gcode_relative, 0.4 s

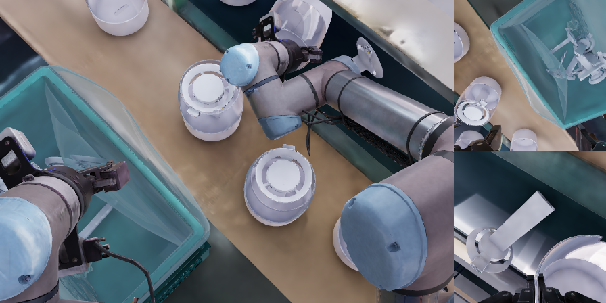R 653 -163 124, 35 -68 -64, 55 71 -45, 6. L 365 331 424, 47 -1 -88, 1 100 -1, 87. Camera 148 156 1066, 30 -7 -95, -22 -98 0

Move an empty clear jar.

T1 G91 G1 X0.0 Y-0.3 Z-0.1 A0.0 B0.0 C0.0 S0.0
